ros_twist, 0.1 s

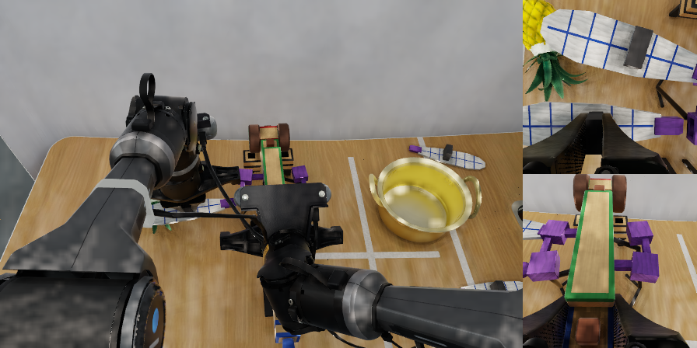R 270 20 119, 77 5 -64, 7 -100 -1, 31. L 295 160 131, 18 2 -98, 18 -98 1, 12. Camera -51 43 661, 60 0 -80, 0 -100 0

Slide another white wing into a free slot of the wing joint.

right_twist: {linear: {x: 0.000, y: 0.000, z: 0.000}, angular: {x: 0.00, y: 0.00, z: 0.00}}
right_gripper: {position: 0.019}
left_twist: {linear: {x: -0.004, y: -0.007, z: 0.005}, angular: {x: 0.00, y: 0.00, z: 0.00}}
left_gripper: {position: 0.000}
